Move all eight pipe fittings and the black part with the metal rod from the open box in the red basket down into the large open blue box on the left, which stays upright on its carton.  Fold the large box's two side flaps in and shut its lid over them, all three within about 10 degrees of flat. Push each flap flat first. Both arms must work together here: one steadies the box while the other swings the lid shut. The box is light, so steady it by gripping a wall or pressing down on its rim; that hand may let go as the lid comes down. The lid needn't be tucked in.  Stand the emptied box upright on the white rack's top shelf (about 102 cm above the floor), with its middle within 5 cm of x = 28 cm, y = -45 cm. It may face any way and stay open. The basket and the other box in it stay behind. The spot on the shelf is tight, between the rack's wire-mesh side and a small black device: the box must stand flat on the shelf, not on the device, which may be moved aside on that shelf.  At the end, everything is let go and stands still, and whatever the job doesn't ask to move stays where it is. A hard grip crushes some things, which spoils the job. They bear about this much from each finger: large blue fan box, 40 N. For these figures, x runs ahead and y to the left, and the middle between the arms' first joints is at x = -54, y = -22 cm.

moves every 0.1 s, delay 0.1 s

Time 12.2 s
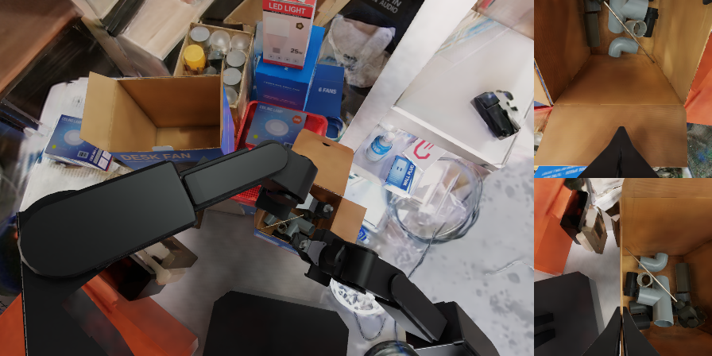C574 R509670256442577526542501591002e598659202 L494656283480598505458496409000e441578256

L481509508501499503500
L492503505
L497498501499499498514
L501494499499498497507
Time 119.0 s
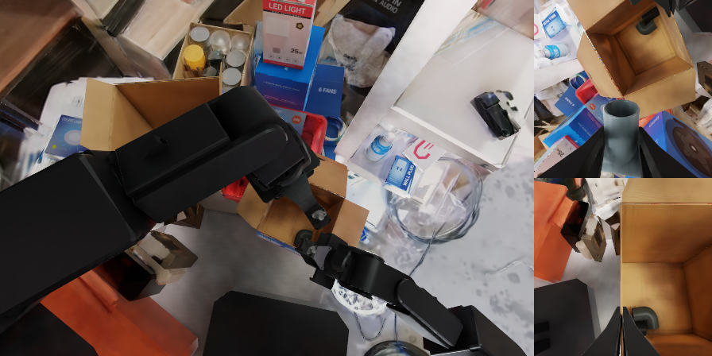C574 R510670255437572529541500591002e606652202 L501623287518597515424523439029e433556244

R502483504494501503499 L446477515511471498490
R504464511490501506499 L438481514510468498490
R506449516486501508499 L440483511509467497490e449499477
R506447521487502508499 L442485511510468497490e446511482
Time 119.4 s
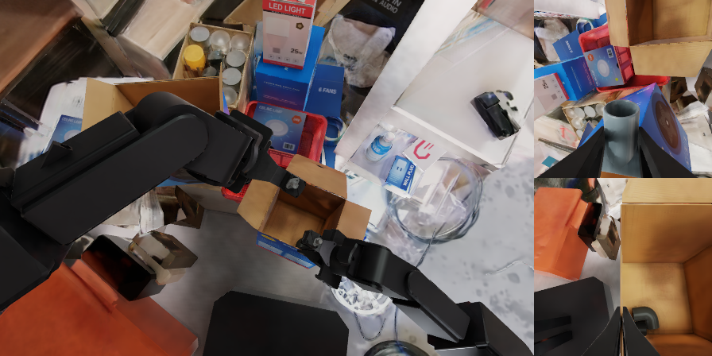C574 R511663255433573517540516590002e606649204 L483616295510593535455535418029e423548235

R504453520486502509499 L448487510509469492490
R505472518485502509499 L449494513506474494490
R506485520485502509499e502480511 L448495517506479496490e463524492
R507491519483502509499e503478510 L444499529503487497490e467533500
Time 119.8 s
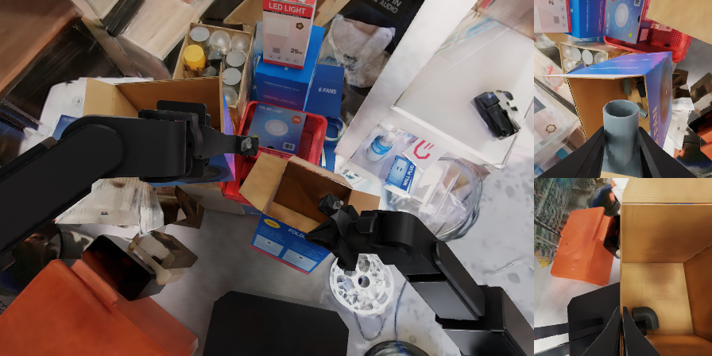C574 R512646261422563500535544582002e605641211 L459611303495586550497550413029e406554231

R511495520484502505499 L445510537498496495490
R512497518484503505499 L443516546498495497490
R508497516487503505499 L445515546499495497490e499524514
R504493512492502505499e502483507 L460535534494496498490e506529521
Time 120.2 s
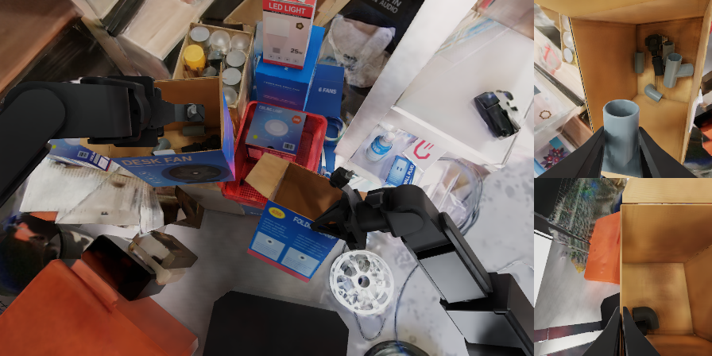C574 R516645266419557488534563570002e605636214 L438619318496588547497547412029e402564235

R500492509495501504499e504479507 L476553524489495496490
R503499505 L490561512487497500490
R506503504 L497560505486498501490
R504503502 L494557496484498504490
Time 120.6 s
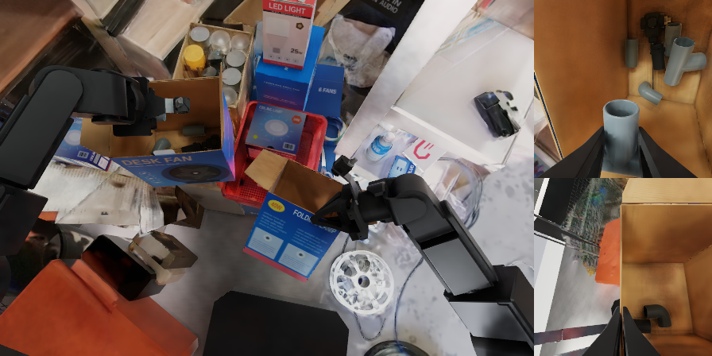C574 R515642268417554486531566568002e606631216 L434642323498595530501530405029e408576244

R502502501e506486501 L488555492483496508490e526531522
R500504497504500498499e509484499 L490545489484496509490e526529519
R502506494510500493499 L496540489486496507490
R494504484517499494499 L495525492490498509490
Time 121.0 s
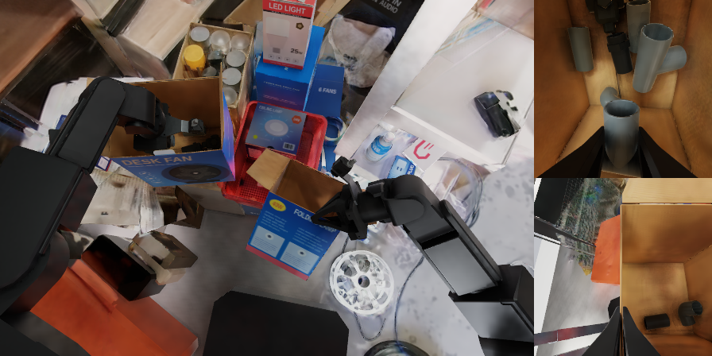C574 R516645268418557489535563570002e607628216 L431661319487599508502508400029e417585252

R488507475523497491499 L494519492492498509490
R486508471522496491499 L494511493495498507490
R486510471519495492499 L494506496497499505490e501509502
R488515476513495495499 L497501498e497507500
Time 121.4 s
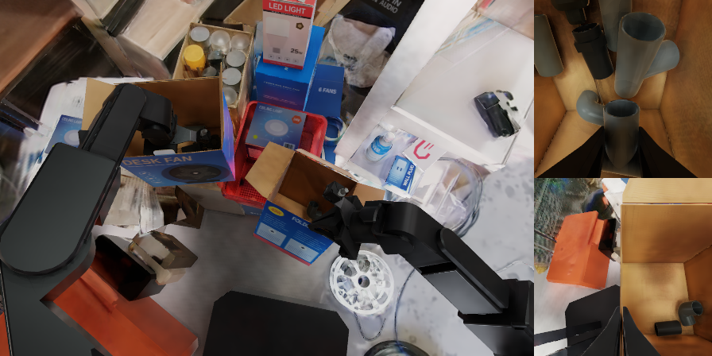C574 R514648264428569511543532584002e611627213 L429668315475597497503498400029e425591255

R491518481507496497499 L503501501
R495523486505498498499 L500497501
R495523487505498498499 L500497501
R495523486505498498499 L500497501
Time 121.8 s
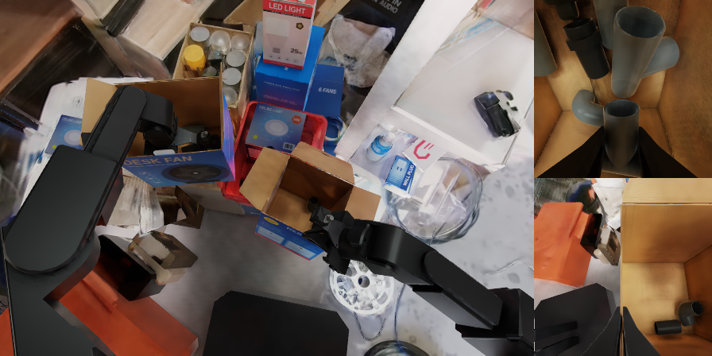C574 R512655261433571520543516589002e611629211 L429669315475597496503497400029e424592255

R494522487505498498499 L500497501
R495522486504498498499 L500497501
R495522487505498498499e499516493 L499497501
R495520487504498499499e499516492 L499497501
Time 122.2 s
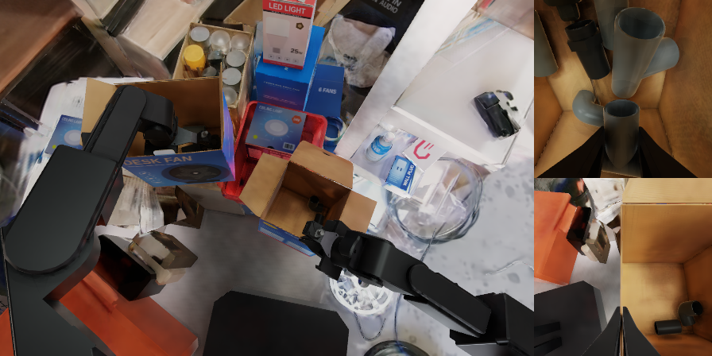C574 R512663259437573527544505590002e611633210 L429669315475597496503497400029e424592255

R493518486503498500499
R494510489503497500499
R494506490501497501499
R495503492
